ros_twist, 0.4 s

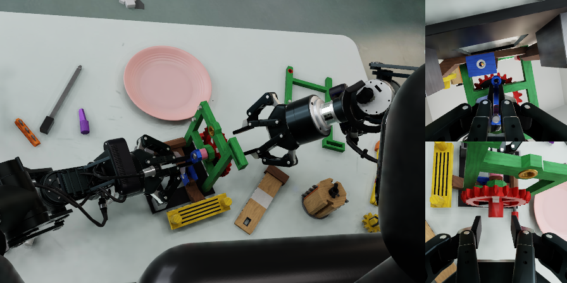R 363 -118 126, 12 55 -83, 93 24 29, 40. L 352 -19 67, 30 -92 -26, 95 25 20, 9. Camera 3 203 857, 42 -30 -85, -15 -95 27

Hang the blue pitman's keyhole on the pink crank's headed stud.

right_twist: {linear: {x: 0.000, y: 0.000, z: 0.000}, angular: {x: 0.00, y: 0.00, z: 0.00}}
right_gripper: {position: 0.040}
left_twist: {linear: {x: 0.002, y: -0.003, z: 0.003}, angular: {x: 0.01, y: 0.00, z: 0.00}}
left_gripper: {position: 0.024}
